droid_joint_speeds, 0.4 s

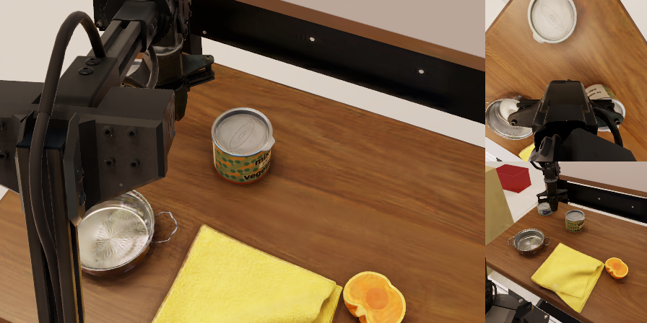R joints 19 28 -4 2 66 -30, 363 124 71, -1 1 -100, 73 -68 -1, 0. Camera -17 -117 613, 52 22 -82, 39 -92 0

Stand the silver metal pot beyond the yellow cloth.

[0.14, -0.36, 0.62, 0.00, -0.26, -0.74, 0.12]
